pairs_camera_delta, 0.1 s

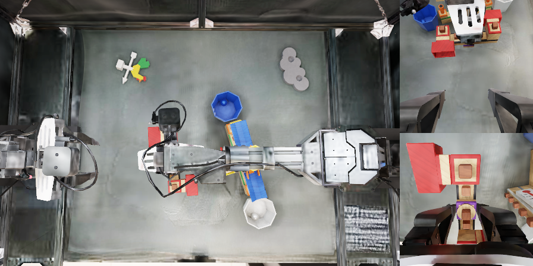R -70 73 708, -9 9 99, 99 -5 9, 31. L -231 55 589, 57 8 82, -1 100 -10, 55. Camera 864, 1 -10 -100

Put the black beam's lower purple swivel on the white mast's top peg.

R: position x=+18 y=-8 z=-87 rotation rx=+0.5 ry=-5.0 rz=-4.0 grip=-13 | L: position x=+0 y=+0 z=+0 rotation rx=+0.0 ry=+0.0 rz=-0.1 grip=+1
